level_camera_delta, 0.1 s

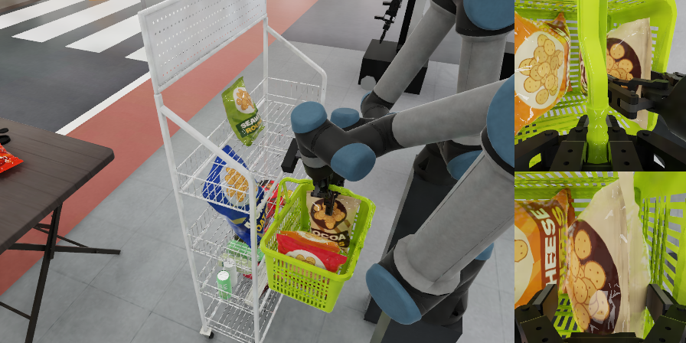R 230 793 806, -2 98 -20, 44 19 88, 74. L 184 663 728, 27 94 21, 37 -31 88, 5. Camera 1649, 0 63 78, 100 0 0

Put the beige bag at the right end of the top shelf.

R498499497500500500501 L499499499500500500496
